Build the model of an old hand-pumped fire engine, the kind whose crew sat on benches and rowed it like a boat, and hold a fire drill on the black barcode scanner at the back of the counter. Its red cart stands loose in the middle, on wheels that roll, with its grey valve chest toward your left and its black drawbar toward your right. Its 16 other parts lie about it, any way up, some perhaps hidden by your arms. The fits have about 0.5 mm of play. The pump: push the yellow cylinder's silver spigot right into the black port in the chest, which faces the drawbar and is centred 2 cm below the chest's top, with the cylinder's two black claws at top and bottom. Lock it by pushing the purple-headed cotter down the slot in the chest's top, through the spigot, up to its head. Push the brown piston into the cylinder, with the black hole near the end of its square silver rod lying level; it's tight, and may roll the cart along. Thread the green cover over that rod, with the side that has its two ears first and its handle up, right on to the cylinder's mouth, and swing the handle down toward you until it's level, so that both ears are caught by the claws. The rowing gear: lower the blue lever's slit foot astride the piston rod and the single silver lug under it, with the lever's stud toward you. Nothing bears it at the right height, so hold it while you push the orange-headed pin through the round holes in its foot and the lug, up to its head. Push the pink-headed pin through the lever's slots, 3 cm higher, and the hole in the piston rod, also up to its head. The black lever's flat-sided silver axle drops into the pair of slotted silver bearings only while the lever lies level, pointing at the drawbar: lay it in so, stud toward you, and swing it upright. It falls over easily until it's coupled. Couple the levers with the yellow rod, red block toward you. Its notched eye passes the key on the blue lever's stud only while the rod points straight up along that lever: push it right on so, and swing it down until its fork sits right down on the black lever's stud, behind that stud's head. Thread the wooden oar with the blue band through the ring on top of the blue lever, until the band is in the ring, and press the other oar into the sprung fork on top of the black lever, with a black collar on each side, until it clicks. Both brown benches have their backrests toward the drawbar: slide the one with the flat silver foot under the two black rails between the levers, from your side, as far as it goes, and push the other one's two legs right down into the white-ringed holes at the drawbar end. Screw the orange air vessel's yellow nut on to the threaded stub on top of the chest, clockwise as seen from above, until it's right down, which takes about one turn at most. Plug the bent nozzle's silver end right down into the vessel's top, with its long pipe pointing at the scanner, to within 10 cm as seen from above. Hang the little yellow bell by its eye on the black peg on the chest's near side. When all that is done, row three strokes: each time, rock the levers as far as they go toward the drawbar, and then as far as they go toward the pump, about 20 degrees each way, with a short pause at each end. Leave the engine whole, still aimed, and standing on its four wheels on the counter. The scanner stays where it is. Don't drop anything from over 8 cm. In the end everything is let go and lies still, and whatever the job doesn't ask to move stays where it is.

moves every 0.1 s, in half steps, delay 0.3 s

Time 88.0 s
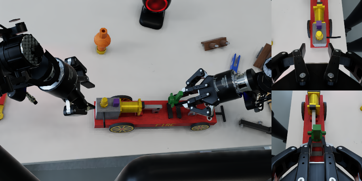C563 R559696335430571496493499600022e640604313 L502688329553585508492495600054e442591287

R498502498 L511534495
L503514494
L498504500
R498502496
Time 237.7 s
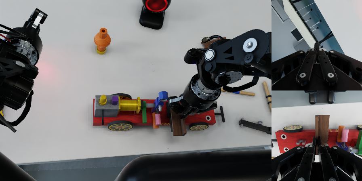C563 R564698326498600496400498495006e596581316 L464663370501547588550423540000e441585282

R499498514
R499500514
R499500510
R500498504
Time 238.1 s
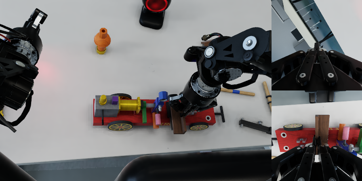C563 R565698328499600496400498495006e596581316 L464663370501547588550423540000e441585282

hold
hold
R500500502500500500514
R500500502500500500507
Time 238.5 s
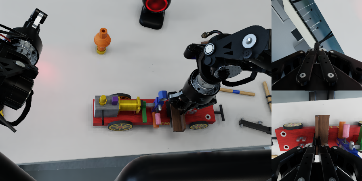C563 R565698329498600496400498495006e596582317 L464663370501547588550423540000e441585282

hold
hold
hold
hold
hold
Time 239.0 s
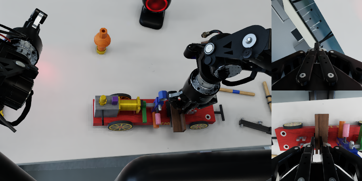C563 R564698330498600496400498495013e596582317 L464663370501547588550423540000e441585282

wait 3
R500476500
R502454500
R516452496498504504500
R533464487495508506500
R549490471491514509500
R556508457489518515500e559488496
R559522431482522520500e576502499
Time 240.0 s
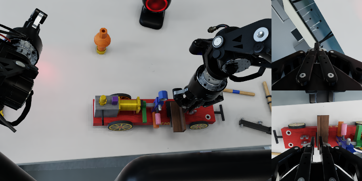C563 R567692328498600494400498496013e600577315 L464663370501547588550423540000e441585282

R557524413480524524500
R534520399479528530500
R514516391481530534500
R488508396484528539500
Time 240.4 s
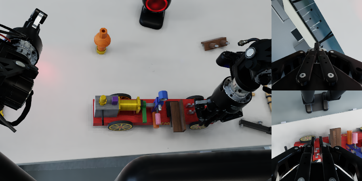C563 R578694317485598485401486508013e613575314 L464663370501547588550423540000e441585282

R473500403488530543500
R455492429498534546494
R447488447506536547494
R444488481516534546500
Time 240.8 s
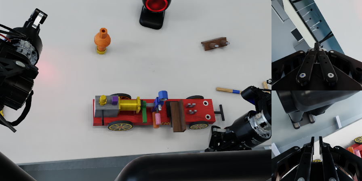C563 R580697299462590480409467526013e630581313 L464663370501547588550423540000e441585282

R446494501520534542500
R448500523528534539495
R453506530531534535495e530632463
R461510534529536529500e523634446
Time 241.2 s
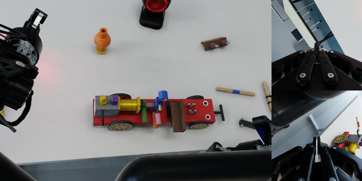C563 R569694291431572498433437540004e645596309 L464663370501547588550423540000e441585282

R472516538528542525500
R487518535526542521500
R497522530523544516500
R514528523515542507500
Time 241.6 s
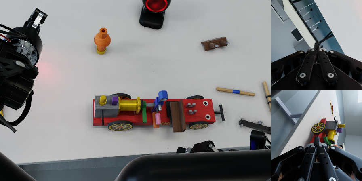C563 R558693300418548533463413533000e650621303 L464663370501547588550423540000e441585282

R529536511506538501500
R532534505502532496500
R528530503502528496500e492532393
R523522510502522498500
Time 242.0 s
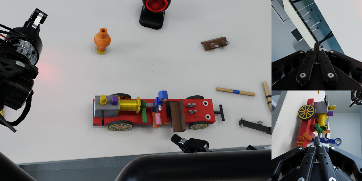C563 R557695310430527566483404521000e652644279 L464663370501547588550423540000e441585282

R517520514498516498500
R507506513500508500500
R502500504
hold
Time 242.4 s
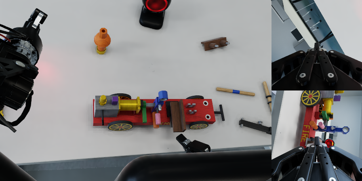C563 R562700313443526578484404521000e651651262 L464663370501547588550423540000e441585282

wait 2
R499498508
R499498514
R497498512
R497498512e496504476
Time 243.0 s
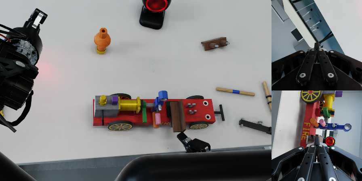C563 R563701314445526579485404522000e651651260 L464663370501547588550423540000e441585282

R499498514e495504467
R503504506
R499502508
R499500514
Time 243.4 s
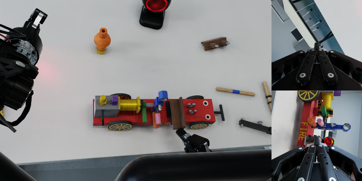C563 R562700317444525579485403521000e650652259 L464663370501547588550423540000e441585282

R499498512e492504475
R499498514e491506467
R501504508
R499502508
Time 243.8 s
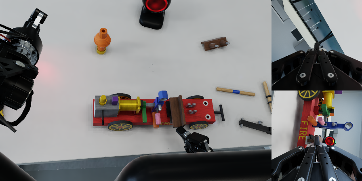C563 R562700319444526579485403521000e650652257 L464663370501547588550423540000e441585282

R499502510
R500500516e490506481
R501498514e488506475
R501502508
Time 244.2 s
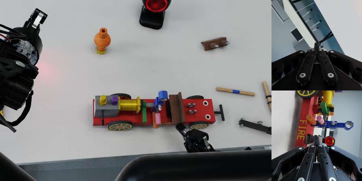C563 R562700320445526579485403521000e649652253 L464663370501547588550423540000e441585282

R499502510
R499500510
R501500508
R501500506e493504491
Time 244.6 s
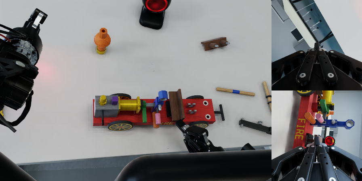C563 R562700323445526579485403522000e648653251 L464663370501547588550423540000e441585282

R501500506e493504491
hold
hold
hold
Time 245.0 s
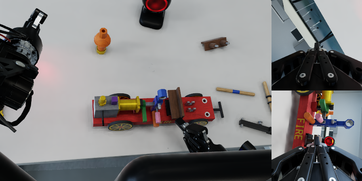C563 R562700324444526579485403521000e647654250 L464663370501547588550423540000e441585282

hold
R497496488
R496494478
R488486477500492500500
R483478484500488500500
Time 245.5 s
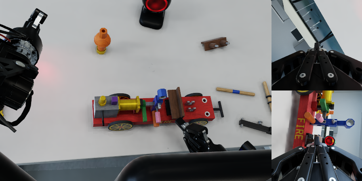C563 R562700324445526579485403521000e647653250 L464663370501547588550423540000e441585282

R475472490502480498500e516488506
R467468489502474500500e519486516
R467484491500472500500
R463500490500470498500
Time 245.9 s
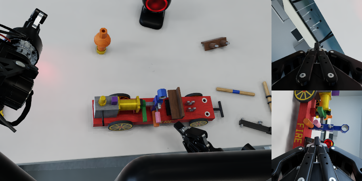C563 R559697320440526575483404521000e649652250 L464663370501547588550423540000e441585282

R469514493502476498500
R474520496502482500500
R478520502502488500500
R479514510502492500500
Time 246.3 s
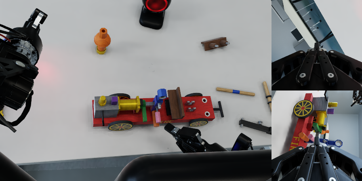C563 R552695317428527564480404518000e651651254 L464663370501547588550423540000e441585282

R487504507
R494498503
hold
hold
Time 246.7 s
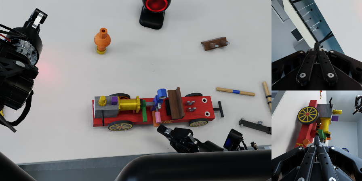C563 R548699317422527557478404515000e649653259 L464663370501547588550423540000e441585282

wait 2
R498498502
R497498506500498502500
R497500510
R498500516
R499498514
R501498514
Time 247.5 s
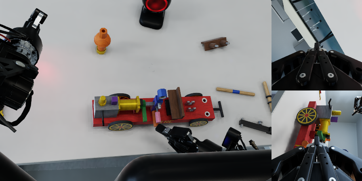C563 R547699318421526555478403515000e648653260 L464663370501547588550423540000e441585282

R501500514
R501500514
R500500516
R500498518
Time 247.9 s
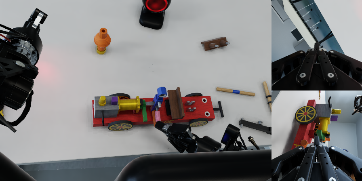C563 R546699320421526555479403515000e648654261 L464663370501547588550423540000e441585282

R502498516
R503498510
R502500504
hold
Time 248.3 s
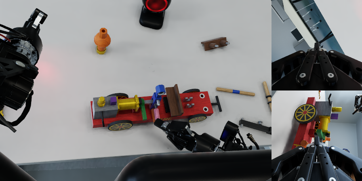C563 R546699322421526555479403515000e648654262 L464663370501547588550423540000e441585282

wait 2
L531494491494504497500
L560488482490508495500
L591480475485516491500
L603478472479518488500
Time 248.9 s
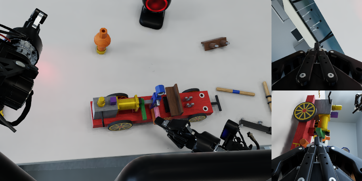C563 R546699323421526555479403515000e647654263 L464663370501547588550423540000e441585282

L611480472477522488500e530454505
L611486472475526486500e533458509
L605502470473526485500
L601512473473526485500
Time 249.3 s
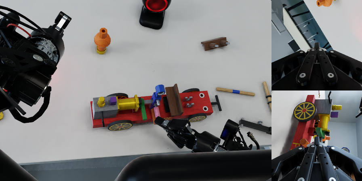C563 R546699323421526555479403514000e647654263 L483661364514559580548426546000e444579282

L595528473471526487500
L591538473469526487500
L585556470467526487500
L581566472467526485500
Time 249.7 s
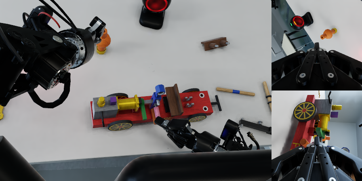C563 R546699323421526555479403514000e647654263 L505662358535570562549430551000e450575286

L577576469467524487500
L577582469469522489500
L575580471473520489500
L573578471477518490500
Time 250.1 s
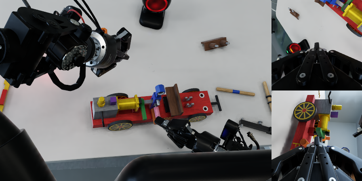C563 R546699323421526555479403514000e647654263 L523672352553576537552436556000e457580296

L561566472482512494500e553552537
L551556471486508497500e546542526
L541542472492506497500
L533534471494502497500
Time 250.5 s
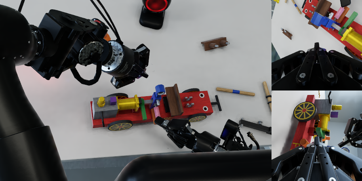C563 R546699323421526555479403514000e647654263 L537686347562577516556442560000e466591305

L518520482
L507510491
L500504498
hold
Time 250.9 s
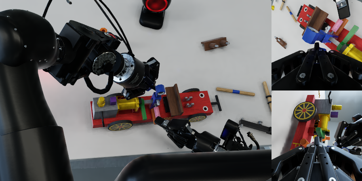C563 R546699323421526555479403514000e647654263 L544693343564576511557444561000e472597309

hold
hold
hold
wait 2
R500500502 L500500498
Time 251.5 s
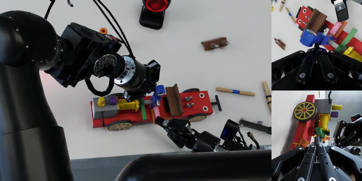C563 R546699323421526555479403514000e647654263 L545694342564576510556445561000e473598309

R500500504 L500500496
R499500506 L501500494
R497500508 L501500492
R497500508 L501498494
R497500508 L500498496
R499498510 L501498494
R501498510 L503498494
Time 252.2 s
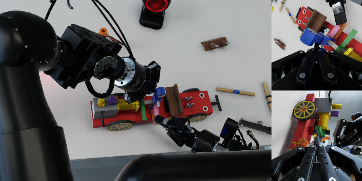C563 R546699324421526555479403515000e647654263 L545695341564576511556444561000e472598309

R501498512 L503498494
R500500500 L500500500500500500500
R500500500500500500500
hold
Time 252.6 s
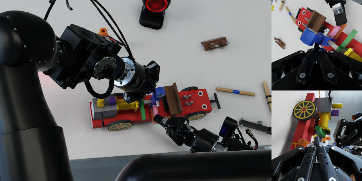C563 R546699324420526555479403515000e647655264 L545694342564576511556444562000e472598309

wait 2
R504498496
R507498491
R507498487
R506500484
R503500488
